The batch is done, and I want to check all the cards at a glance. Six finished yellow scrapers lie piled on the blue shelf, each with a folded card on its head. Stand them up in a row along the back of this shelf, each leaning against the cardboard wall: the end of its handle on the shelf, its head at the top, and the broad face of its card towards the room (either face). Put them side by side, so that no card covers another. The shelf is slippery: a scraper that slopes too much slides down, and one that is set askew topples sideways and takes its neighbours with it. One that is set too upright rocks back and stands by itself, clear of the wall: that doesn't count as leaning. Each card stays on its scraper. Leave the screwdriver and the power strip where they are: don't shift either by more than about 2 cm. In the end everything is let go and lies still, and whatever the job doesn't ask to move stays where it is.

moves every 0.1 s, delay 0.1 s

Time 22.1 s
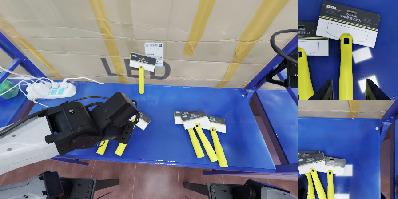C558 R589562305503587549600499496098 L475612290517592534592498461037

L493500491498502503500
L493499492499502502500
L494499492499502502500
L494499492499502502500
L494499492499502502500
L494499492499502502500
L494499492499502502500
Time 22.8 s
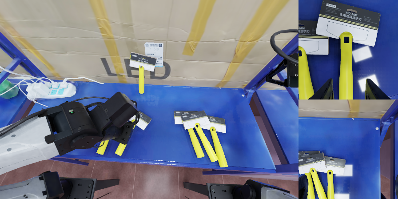C558 R589562305503587549600499496098 L475612289516593534592498461037

L494500493499502502500
L495502495499501503500
L496503497
L497503498
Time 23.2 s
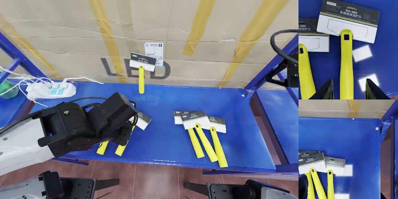C558 R589562305503587549600499496098 L474611288516593533592498460037

L497503499
L498503499
L498503499
L498503499
L498503500
L498503500
L498503500
L498503500
L498503500
L498503500
L498511500497500503500
L498519500494500505500
L498532501489500508500
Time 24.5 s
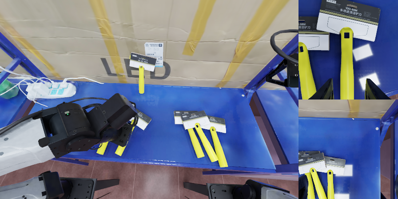C558 R589562305503587549600499496098 L474612288515593532592499460037

L499539501486500509500
L500529501489500507500
L503523502491500504500
L505517503492500501500
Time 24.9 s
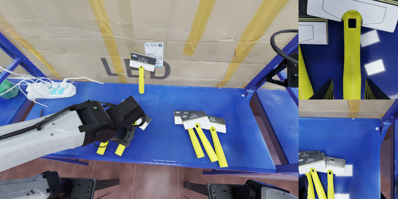C558 R589562305503587549600499496098 L473623287504598521592505460037

L504517504492500501500
L503518503492500501500
L503515503493500501500
L504512503494500500500
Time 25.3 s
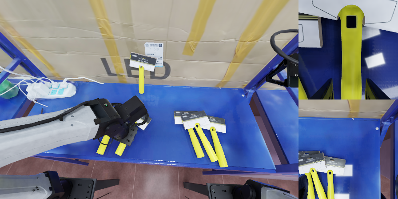C558 R589562305503587549600499496098 L473629287500599513591505460037

L503509503495500500500
L502509502496500500500
L502509502495500500500
L502511502495499501500
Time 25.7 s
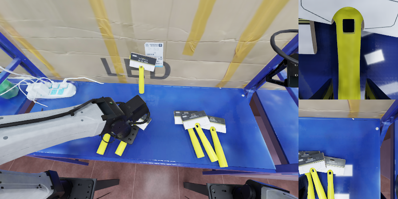C558 R589562305503587549600499496098 L474631288500600509591504459037

L502510502495499501500
L501507502496499500500
L501504502
L501503502
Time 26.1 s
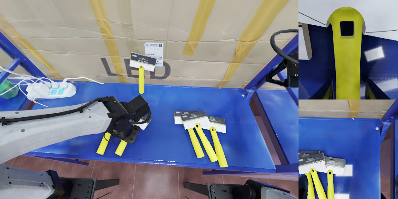C558 R589562305503587549600499496098 L474634288498600506591504460037

L501502501
L501502501
L501502501
L500502501
L500502501
L500502501
L500503501
L500503501
L501502501
L501502501
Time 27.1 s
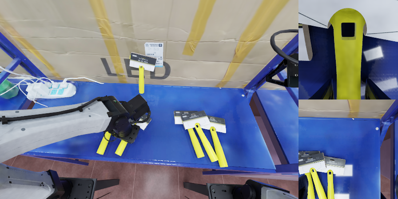C558 R589562305503587549600499496098 L474634288499600505592503460037

L501502501
L500502501
L500502501
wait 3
L500501500500500500495
L500501500500500500495
L500501500500500500495
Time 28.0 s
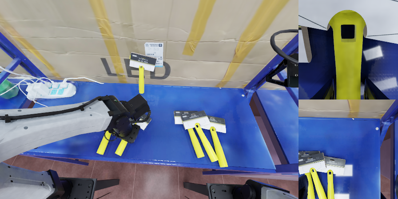C558 R589562305503587549600499496098 L474634289499600505592503460034

L500501500500500500495
L500500500500500500495
L500501500500500500495
L500501499500500500495
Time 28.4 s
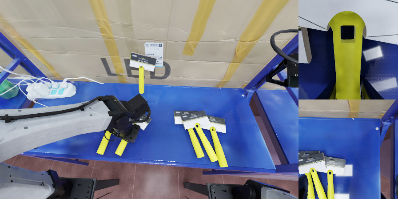C558 R589562305503587549600499496098 L474634289499600505592503460027

L500500500500500500495
L499501499500500500495
L500501499500500500495
L499501499500500500495
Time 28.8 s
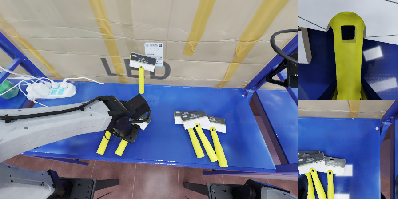C558 R589562305503587549600499496098 L474634289499600505592503460024

L499493499500500500507
L499486498
L498469496503500498500
L497454495506499496500
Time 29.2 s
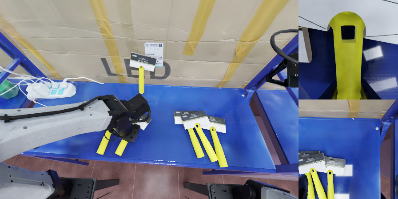C558 R589562305503587549600499496098 L474633289499600505592503460024

L494443494513498493500
L491441496518496491500
L488451500521495491500
L484464505522494493500
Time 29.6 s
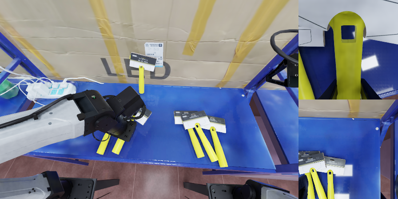C558 R589562305503587549600499496098 L474616288510598518592498460024

L481478512523493495500
L483484519525493495500
L487485527528492494500
L491484533529492492500
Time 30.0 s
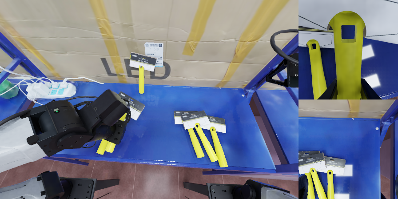C558 R589562305503587549600499496098 L468610290514592536593500464024

L492483537531493492500
L493482538531493491500
L492480538532494491500
L493478538532494491500
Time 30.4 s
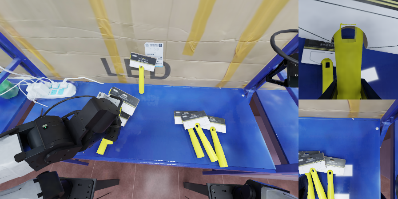C558 R589562305503587549600499496098 L465610296516580557595503469024

L495476536531494491500
L496474535529494491500
L496473533528495491500
L495472531528495491500
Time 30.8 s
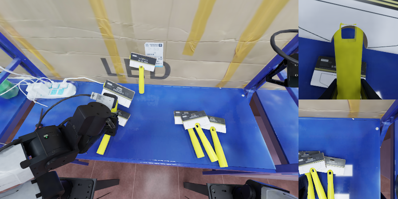C558 R589562305503587549600499496098 L463609304517565574596505473024

L496472528527495491500
L496471527526496491500
L496471527524496491500
L495474526523496492500
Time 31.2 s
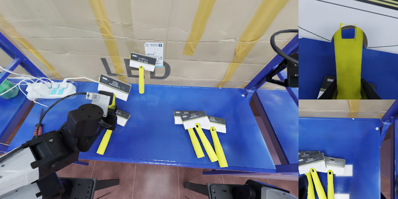C558 R589562305503587549600499496098 L461607311518550585597505477024

L496477525521496492500
L496477524521497492500
L496476526520497492500
L496475526520498492500
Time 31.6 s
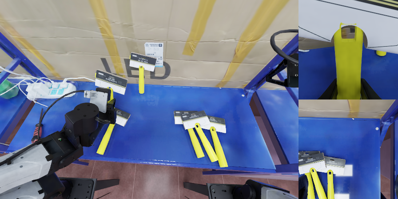C558 R589562305503587549600499496098 L458607318516538591598505481024

L497476529519499492500
L497477531519500492500
L498479536517501492500
L499478539515502493500
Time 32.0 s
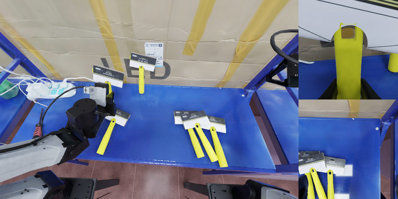C558 R589562305503587549600499496098 L456608326513530595599505485024

L501474542515503493500
L502471544515503493500
L502475543514503494500
L501480541512503495500
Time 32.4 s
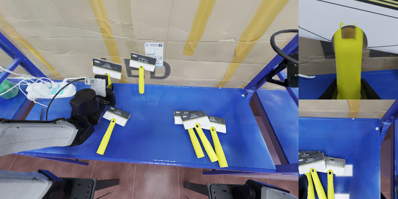C558 R589562305503587549600499496098 L453610340512525596599503487024

L500483540511503495500
L500483538510503496500
L502482527510503497500
L505487519508503497500
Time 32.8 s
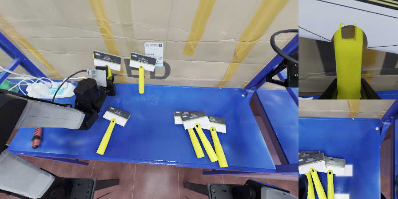C558 R589562305503587549600499496098 L451611352512522597599501487024

L506492514506503497500
L505492511506502498500
L504493509505502498500
L505493507505501498500
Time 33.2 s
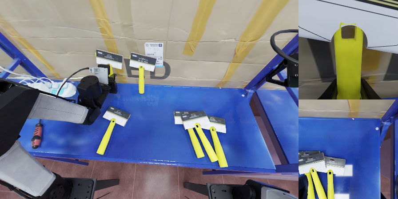C558 R589562305503587549600499496098 L452613356514522597599501486024

L504491506506501497500
L504492506505501497500
L504491505505501497500
L504492504505501497500
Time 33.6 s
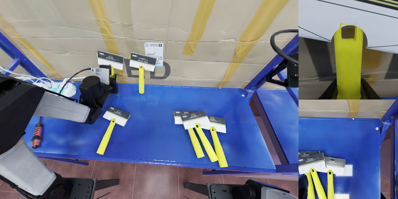C558 R589562305503587549600499496098 L453616357514523596599501485024

L504494503504501498500
L504497502502501498500
L505500502
L505502501500501498500
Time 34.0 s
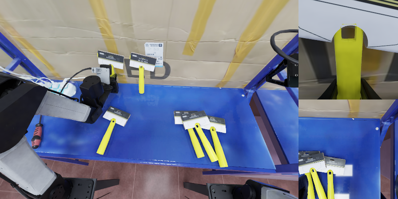C558 R589562305503587549600499496098 L453616358514523596599501485024

L505502500
L504502500
L503502500
L503502500
L503502500
L504502500
L504502500
L504502500
L503502500
L503502500
L503502500
L503502500
L503502500
L502502500
L502502500
L502502500
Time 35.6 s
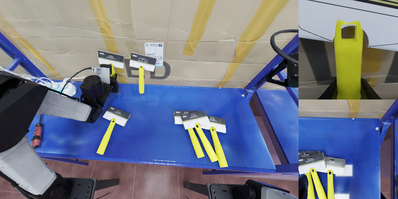C558 R589562305503587549600499496098 L453616359514522596599501485024

L502502499
L502502499
L501502499
L501502499
L501502499
L502502499
L501502499
L501502499
L501502499
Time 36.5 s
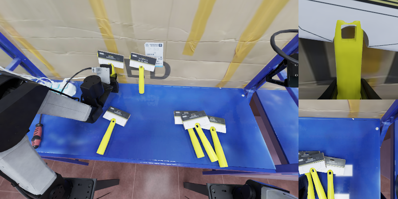C558 R589562305503587549600499496098 L453616359514522597599500485024

L501502499499500500536
L501502499499500500536
L501500499500500500521
L501495500
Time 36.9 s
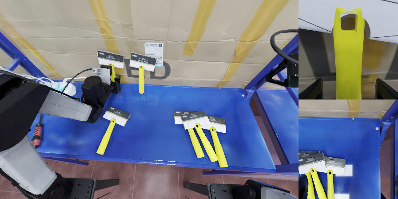C558 R589562305503587549600499496098 L453618358514524596599499485059

L501493500
L501492500
L500491493
L499489486
L497487476
L497479471504500500500
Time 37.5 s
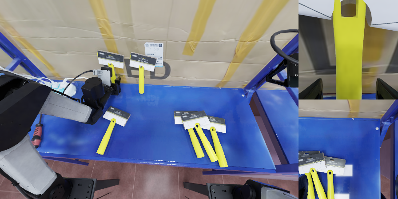C558 R589562305503587549600499496098 L453621356515527595599499485060

L497465467506500499500
L496459464506500499500
L495464469505499499500
L496471466497498501495
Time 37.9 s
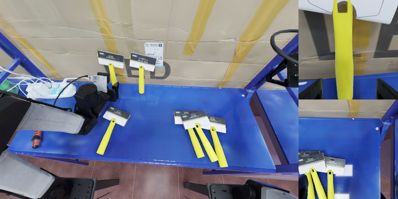C558 R589562305503587549600499496098 L453617347517528595598499482060

L496480463489499503495
L496486466488499504495
L494494463483499505495
L494506459477499508495
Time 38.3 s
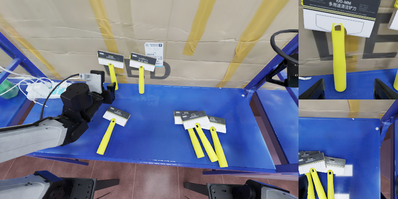C558 R589562305503587549600499496098 L453605336519531593598497481054

L496506454474500508495
L496499454475500508495
L494504453474499508495
L491512450473499509495
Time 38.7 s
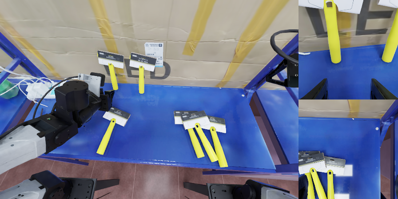C558 R589562305503587549600499496098 L455604324520552583598498478047

L489516448473499510495
L489515448474500509495
L490513450475500508495
L491511454477500507495
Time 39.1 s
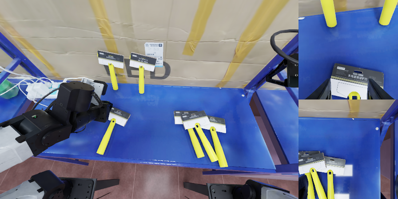C558 R589562305503587549600499496098 L454608311516574565597499477040

L492507464483500505500
L493505469486501504500
L494504473488501503500
L497502477490501503500
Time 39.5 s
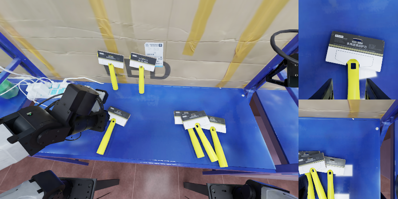C558 R589562305503587549600499496098 L453612301512587549597500477037

L498500481492501502500
L498499486495501502500
L498498488496501501500
L499497489497501501500
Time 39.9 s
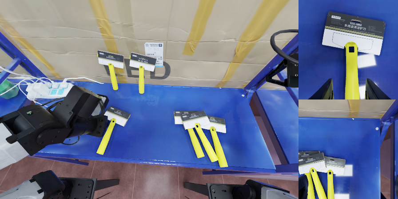C558 R589562305503587549600499496098 L452614295510591540597500476037

L499497490497501501500
L499497490497501501500
L499497491497501501500
L499496494
